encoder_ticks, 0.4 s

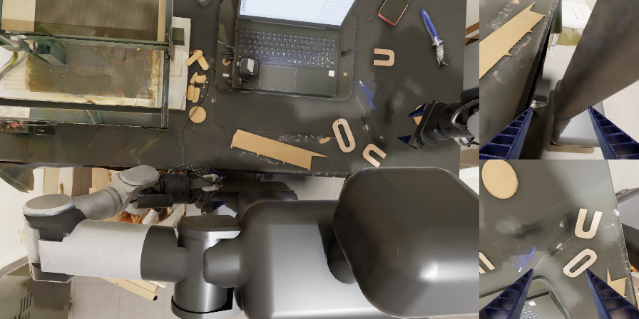R joints -40 -108 53 -121 -96 58 56, 261 -377 163, 0 0 -100, -89 45 0, 74. L joints -13 85 -76 -113 -22 -28 43, 71 167 44, -6 -83 -56, -97 -7 22, 79. Camera 159 202 992, 1 -9 -100, 0 -100 9
1593,824,2648,670,959,2704,2691,74,1903,3012,1179,759,1802,1733,2542,79

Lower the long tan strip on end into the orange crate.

1593,824,2648,670,959,2704,2691,75,1655,2869,1191,899,1559,1614,2306,80
